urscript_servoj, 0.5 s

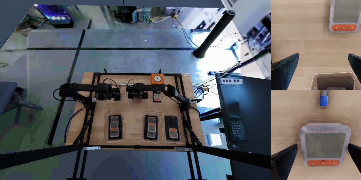R joints -9 138 118 -71 0 82, 73 -1 31, -1 0 -100, -2 -100 0, 79. L joints 9 79 56 -69 0 -80, 29 250 102, 0 3 -100, -3 -100 -3, 79. Camera -275 24 1013, 41 0 -91, 1 -100 1
servoj([-0.1539, 2.4045, 2.0599, -1.2399, -0.0013, 1.4248]) # right
rq_move(1) # right
servoj([0.1533, 1.3786, 0.9809, -1.2047, -0.0036, -1.4025]) # left
rq_move(4) # left

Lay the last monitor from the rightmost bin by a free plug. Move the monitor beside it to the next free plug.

servoj([-0.0691, 2.1968, 2.0409, -1.4284, 0.0079, 1.1421]) # right
rq_move(0) # right
servoj([0.1575, 1.4685, 1.0568, -1.1926, -0.0014, -1.3936]) # left
rq_move(0) # left
